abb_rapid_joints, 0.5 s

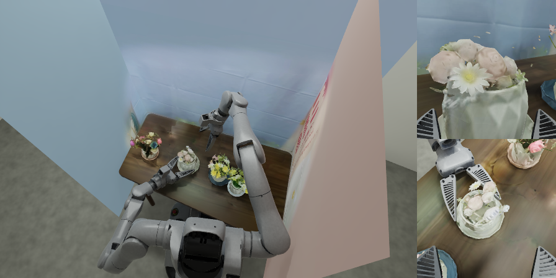R joints 51 24 168 -51 131 22 78, 555 63 214, -15 35 -92, 92 39 0, 119. L joints 101 31 -7 -110 -22 2 -35, 484 162 40, 74 -63 -26, -65 -76 1, 119. Camera -145 -8 1384, 52 4 -85, 11 -99 2
T_ROB_R: MoveAbsJ [50.5,24.3,167.6,-50.7,131.4,21.6,77.7], vmax, fine, tool0;
T_ROB_R: g_MoveTo 118.8;
T_ROB_L: MoveAbsJ [101.0,30.9,-7.2,-110.1,-22.1,2.4,-35.0], vmax, fine, tool0;
T_ROB_L: g_MoveTo 119.2;

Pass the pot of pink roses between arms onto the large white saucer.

T_ROB_R: g_MoveTo 120.0;
T_ROB_L: MoveAbsJ [109.8,31.5,-14.7,-112.7,-25.0,-1.3,-38.6], vmax, fine, tool0;
T_ROB_L: g_MoveTo 119.7;
